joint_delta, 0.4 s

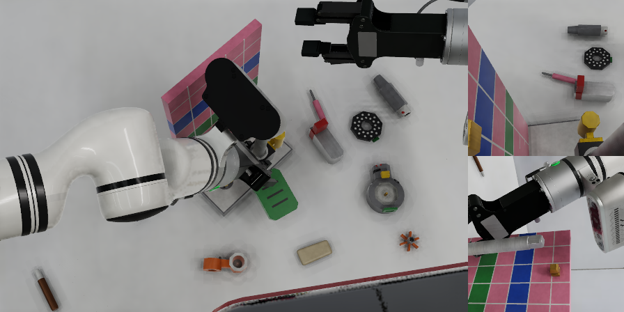R joints 34 77 -137 -55 -8 -56 -25, 428 -85 303, 33 91 -24, 14 21 97, 48. L joints -62 -97 156 83 -43 -40 330, 362 -14 122, 32 -39 -86, -84 -54 -6, 30. Camera 100 55 831, 35 -6 -93, -16 -99 0

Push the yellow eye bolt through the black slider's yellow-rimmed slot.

R500500500500500500500501 L503493501490502505503470
